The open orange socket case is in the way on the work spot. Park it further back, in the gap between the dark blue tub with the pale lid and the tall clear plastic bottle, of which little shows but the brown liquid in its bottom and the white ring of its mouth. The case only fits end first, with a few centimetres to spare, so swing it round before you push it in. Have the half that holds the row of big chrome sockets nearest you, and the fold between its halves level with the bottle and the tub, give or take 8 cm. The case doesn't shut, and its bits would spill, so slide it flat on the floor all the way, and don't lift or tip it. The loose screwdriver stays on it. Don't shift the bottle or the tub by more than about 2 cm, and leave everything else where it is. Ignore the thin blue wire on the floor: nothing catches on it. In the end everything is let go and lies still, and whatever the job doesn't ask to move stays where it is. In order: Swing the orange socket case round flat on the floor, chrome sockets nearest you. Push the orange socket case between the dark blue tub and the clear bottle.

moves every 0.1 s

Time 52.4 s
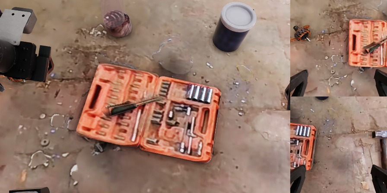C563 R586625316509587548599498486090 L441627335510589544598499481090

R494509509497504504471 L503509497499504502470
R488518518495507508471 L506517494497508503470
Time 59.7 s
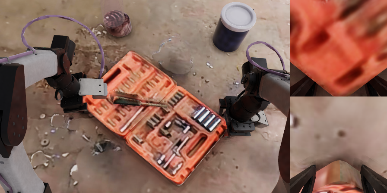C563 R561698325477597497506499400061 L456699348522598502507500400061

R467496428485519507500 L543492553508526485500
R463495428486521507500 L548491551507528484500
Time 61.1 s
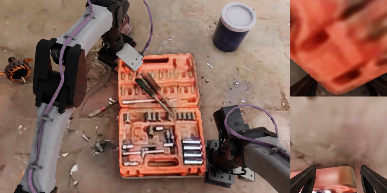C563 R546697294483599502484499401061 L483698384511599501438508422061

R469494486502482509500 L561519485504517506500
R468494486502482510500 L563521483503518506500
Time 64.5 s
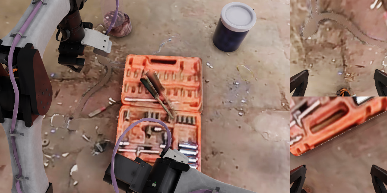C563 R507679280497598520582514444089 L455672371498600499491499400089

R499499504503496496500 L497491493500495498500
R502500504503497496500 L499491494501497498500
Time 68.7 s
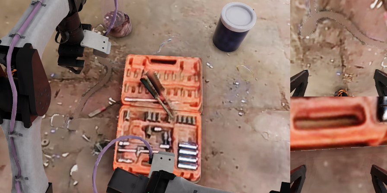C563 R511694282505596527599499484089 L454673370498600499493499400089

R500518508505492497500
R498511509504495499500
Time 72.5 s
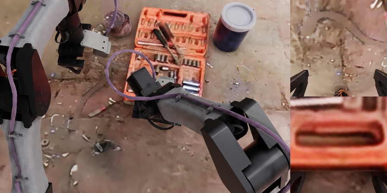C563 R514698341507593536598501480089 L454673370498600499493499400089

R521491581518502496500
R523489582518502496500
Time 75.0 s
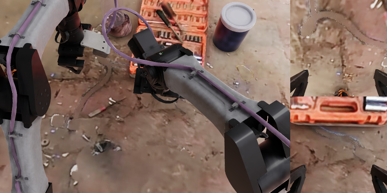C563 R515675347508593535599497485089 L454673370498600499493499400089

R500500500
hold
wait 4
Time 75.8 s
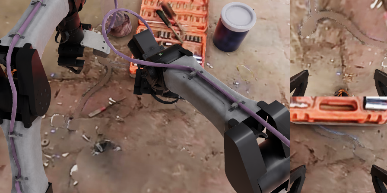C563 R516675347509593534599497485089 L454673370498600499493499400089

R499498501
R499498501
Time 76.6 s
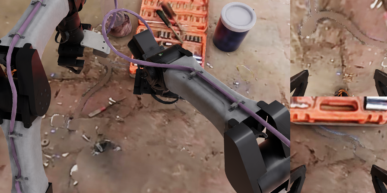C563 R515675347508593535599497485089 L454673370498600499493499400089

R500497501
R500497500
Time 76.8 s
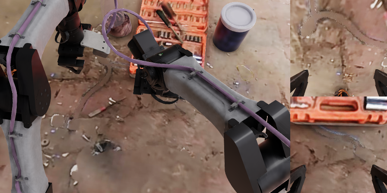C563 R515675347508593535599497485089 L454673370498600499493499400089

R500497500
R500497500
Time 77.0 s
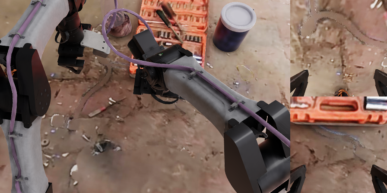C563 R515675347508593535599497485089 L454673370498600499493499400089

R500497501
R500497500
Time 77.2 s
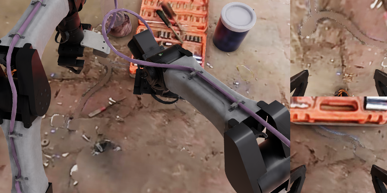C563 R515675347508593535599497485089 L454673370498600499493499400089

R500497500
R500497500
R500497500
R499497500
R499497500
R500497500
R500497501
R500497501
R500497500
R500497501
R500497501
R500497500
R500497500
R499497500
R500497501
R500497501
done
